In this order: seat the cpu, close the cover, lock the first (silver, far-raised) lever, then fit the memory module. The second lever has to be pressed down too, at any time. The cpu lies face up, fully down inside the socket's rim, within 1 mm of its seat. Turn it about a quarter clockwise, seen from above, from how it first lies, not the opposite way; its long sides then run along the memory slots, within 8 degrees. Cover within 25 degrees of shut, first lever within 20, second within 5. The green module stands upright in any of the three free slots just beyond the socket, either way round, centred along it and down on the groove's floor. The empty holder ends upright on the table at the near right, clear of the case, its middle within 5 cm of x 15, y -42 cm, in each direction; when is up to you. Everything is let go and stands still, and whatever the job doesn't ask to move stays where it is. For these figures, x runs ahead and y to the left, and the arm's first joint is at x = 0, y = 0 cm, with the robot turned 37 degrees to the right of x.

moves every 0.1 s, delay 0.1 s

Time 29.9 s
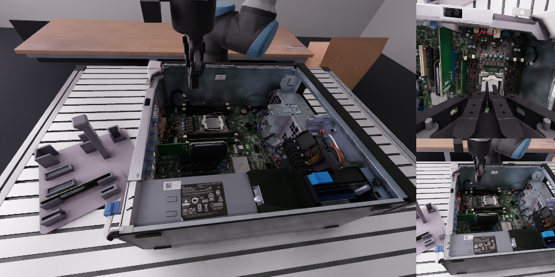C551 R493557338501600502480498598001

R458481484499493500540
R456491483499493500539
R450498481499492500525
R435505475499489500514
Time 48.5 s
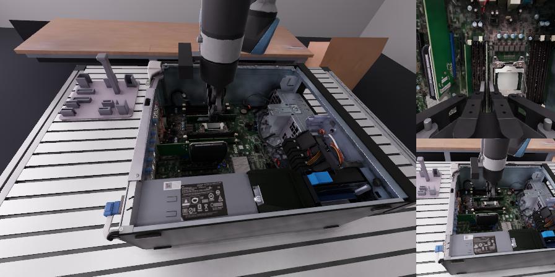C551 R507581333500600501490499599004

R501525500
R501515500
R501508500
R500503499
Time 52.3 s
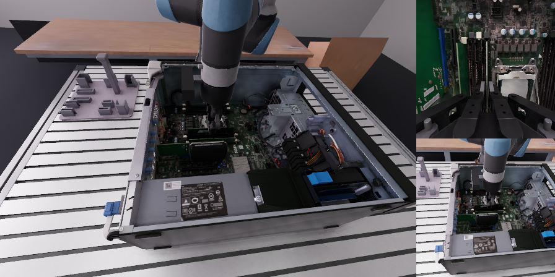C551 R508592333500600500490500599004

R499503499
R499502499
hold
hold
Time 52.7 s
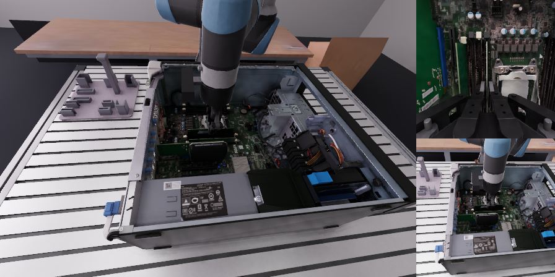C551 R508592333501600500490500599004

hold
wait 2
R499500500500500500514
R499500500500500500508
R499500499500500500508
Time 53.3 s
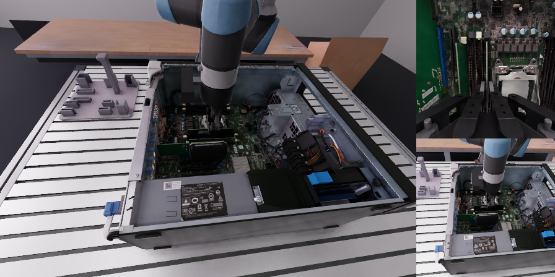C551 R508593333501600500490500599004

R499500499500500500508
hold
hold
hold
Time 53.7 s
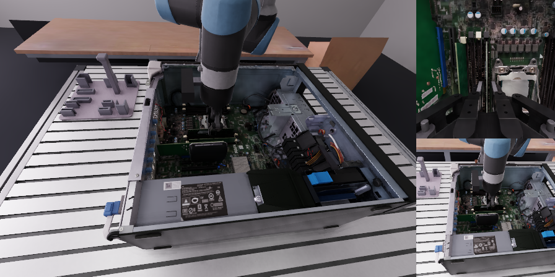C551 R508593333501600500490500599012

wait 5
R501494500
R501487500
R500471500500500500538
R500456500500500500538
R499442500499500500538
R499432500499500500537
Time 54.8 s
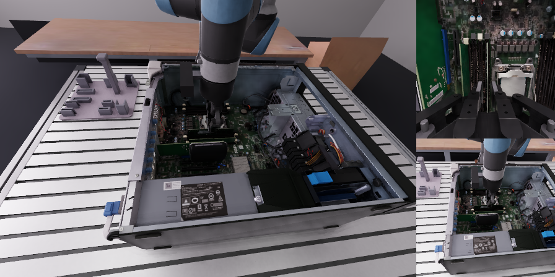C551 R508587333501600501490499599020

R499438501499500500523
R500448501499500500509
R500464501
R500478501
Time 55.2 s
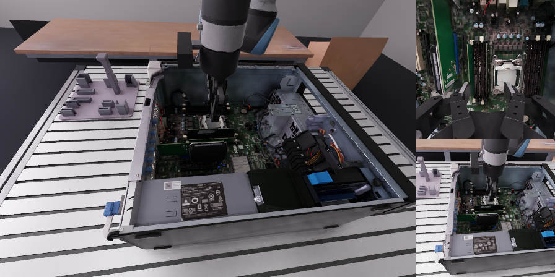C551 R507573333501600500490500599050

R500487500
R500493500
R500496500
R500497500
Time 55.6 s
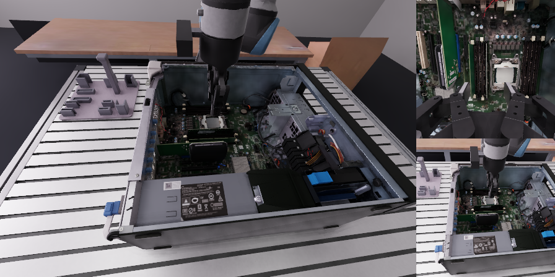C551 R507569333501600500490500599050

hold
hold
hold
hold
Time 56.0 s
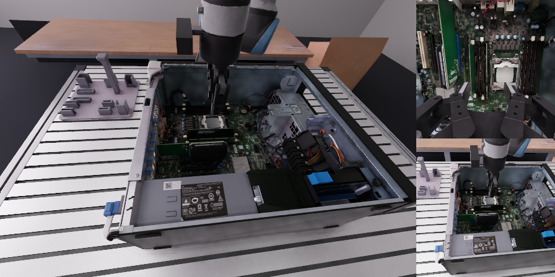C551 R507568333501600500490500599050

hold
hold
hold
hold
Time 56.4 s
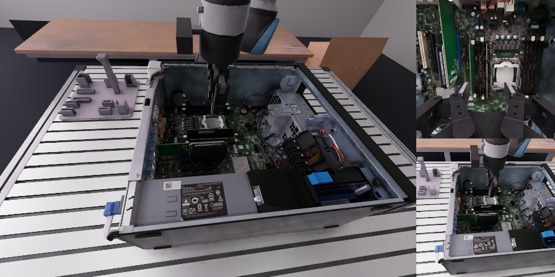C551 R507568333501600500490500599050

hold
hold
hold
hold
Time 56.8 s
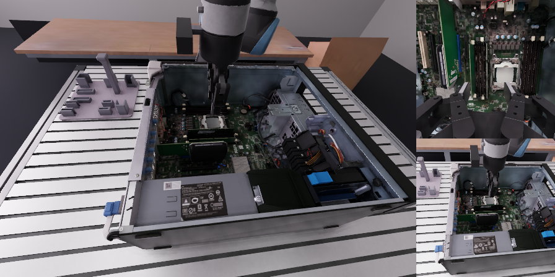C551 R507568333501600500490500599050

hold
hold
hold
hold
